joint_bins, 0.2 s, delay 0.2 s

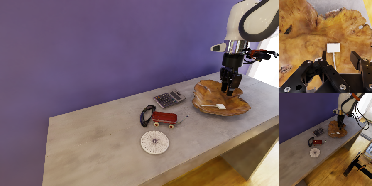R joints 16 18 1 -137 12 148 -47, 436 152 95, -16 8 -98, -80 58 18, 53. Camera 146 759 453, 74 -41 -54, -50 -86 -3

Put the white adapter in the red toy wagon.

128 128 128 128 129 128 128 157
